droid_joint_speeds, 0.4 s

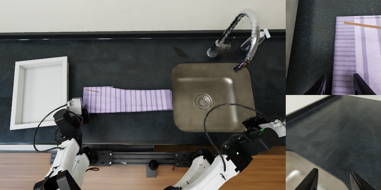R joints -54 39 26 -8 2 2, 163 -493 223, 52 -78 -35, -83 -55 -1, 33. L joints 24 61 7 10 13 22, 247 319 38, 71 8 -70, -1 -99 -12, 34. Camera 93 -20 915, 24 3 -97, 1 -100 -3

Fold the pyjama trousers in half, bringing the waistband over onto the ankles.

[0.00, 0.00, 0.00, 0.00, 0.00, 0.00, 0.66, -0.04, 0.24, -0.02, 0.28, -0.04, -0.02, 0.66]
